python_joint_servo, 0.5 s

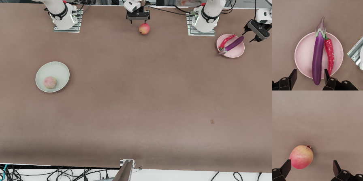R joints 67 14 13 -125 -3 139 83, 86 30 133, -2 2 -100, -2 -100 -2, 89. L joints 21 -34 25 -167 19 128 76, 216 720 169, -8 -7 -99, -76 -64 11, 60. Camera 875 33 1034, -32 -1 -95, -2 100 0
right.servo_j([1.171, 0.242, 0.233, -2.174, -0.059, 2.422, 1.448])
right.gripper.move(0.089)
left.servo_j([0.359, -0.586, 0.436, -2.911, 0.335, 2.233, 1.330])
left.gripper.move(0.060)

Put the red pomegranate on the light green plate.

right.servo_j([1.239, 0.352, 0.223, -2.043, -0.126, 2.378, 1.560])
left.gripper.move(0.061)
